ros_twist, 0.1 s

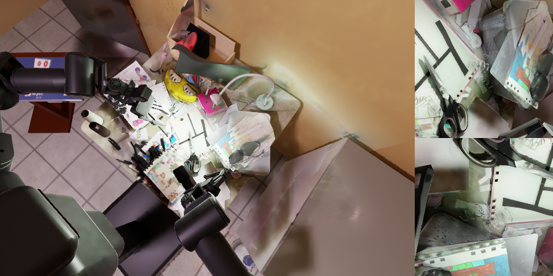R 382 -136 118, 56 15 -81, 81 -28 51, 101. L 407 162 171, 29 -64 -71, -91 -41 0, 42. Camera 323 -159 892, 19 19 -96, 70 -71 0

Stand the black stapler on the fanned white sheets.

right_twist: {linear: {x: -0.004, y: -0.005, z: -0.003}, angular: {x: -0.73, y: -0.21, z: 1.14}}
right_gripper: {position: 0.060}
left_twist: {linear: {x: 0.000, y: 0.000, z: 0.000}, angular: {x: 0.00, y: 0.00, z: 0.00}}
left_gripper: {position: 0.042}
